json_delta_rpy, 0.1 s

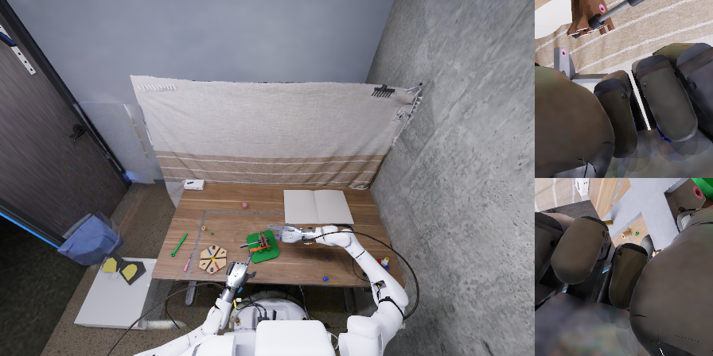R 520 -31 219, 43 29 -86, -13 -92 -37, 27, tips -13 -150 234, -11 -183 235, 4 -138 136, 28 -137 128, 36 -151 114. L 384 133 179, 63 -36 -69, 76 12 63, 92, tips -67 119 222, -69 224 220, -24 140 124, -1 144 121, 16 150 113. Camera -42 73 1317, 67 -2 -74, -2 -100 1

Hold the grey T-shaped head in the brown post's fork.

{"right": {"position": {"x": -0.5, "y": 12.7, "z": 2.7}, "rotation": {"roll": -2.7, "pitch": -1.0, "yaw": 3.3}, "grip": 0.00}, "left": {"grip": 0.99}}
